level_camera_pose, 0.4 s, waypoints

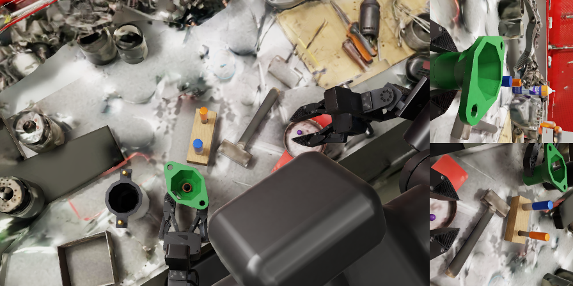R 187 1101 277, -66 75 -4, -6 0 100, 39. L -62 1153 150, 6 26 96, 100 0 -6, 50. Camera 1203, 0 98 22, 100 0 0
R547775319434575496494500600039 L484788288506526596600500494050

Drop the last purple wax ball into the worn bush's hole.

R550777319436577497496500600039 L484788288506526596600498494007
